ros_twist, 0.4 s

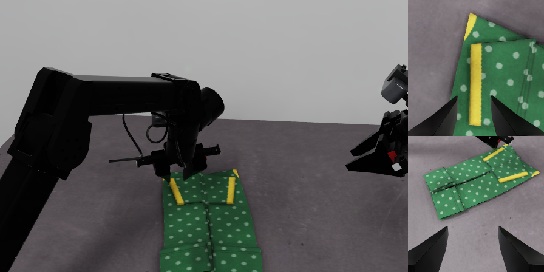R 289 -243 223, 26 74 -62, 94 -34 -2, 50. L 460 71 60, 37 16 -91, 38 -93 -1, 32. Camera -309 -53 564, 88 8 -46, 9 -100 0

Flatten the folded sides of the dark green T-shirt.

right_twist: {linear: {x: 0.000, y: 0.000, z: 0.000}, angular: {x: 0.00, y: 0.00, z: 0.00}}
right_gripper: {position: 0.051}
left_twist: {linear: {x: 0.002, y: 0.003, z: -0.055}, angular: {x: 0.00, y: 0.00, z: -0.02}}
left_gripper: {position: 0.031}
